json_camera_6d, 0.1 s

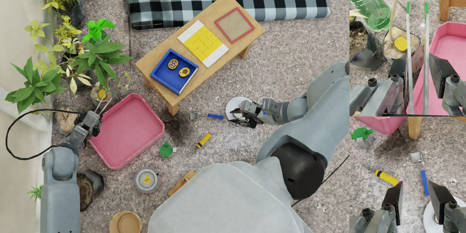R 211 0 1287, -62 4 78, 25 -94 25, 32. L -281 -20 1268, 21 -54 82, 84 52 13, 25. Camera 1436, 0 -25 -97
{"right": {"position": [0.211, 0.000, 1.287], "rotation": [-0.745, -0.346, -0.570, 0.246, -0.937, 0.248], "gripper": 0.032}, "left": {"position": [-0.281, -0.020, 1.268], "rotation": [0.500, -0.660, -0.560, 0.841, 0.524, 0.134], "gripper": 0.025}}

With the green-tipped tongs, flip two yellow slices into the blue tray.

{"right": {"position": [0.211, 0.000, 1.287], "rotation": [-0.745, -0.345, -0.570, 0.245, -0.937, 0.248], "gripper": 0.032}, "left": {"position": [-0.292, -0.021, 1.284], "rotation": [0.372, -0.757, -0.538, 0.911, 0.408, 0.057], "gripper": 0.021}}
